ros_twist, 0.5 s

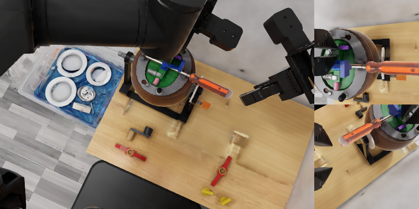R 467 -142 237, -7 24 -97, 82 -55 -19, 43. L 486 89 225, 0 14 -99, -100 3 0, 14. Camera 211 -4 884, 21 9 -97, 42 -91 0

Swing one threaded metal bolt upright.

right_twist: {linear: {x: 0.000, y: 0.000, z: 0.000}, angular: {x: 0.00, y: 0.00, z: 0.00}}
right_gripper: {position: 0.044}
left_twist: {linear: {x: 0.000, y: -0.013, z: 0.000}, angular: {x: 0.01, y: 0.00, z: 0.01}}
left_gripper: {position: 0.011}
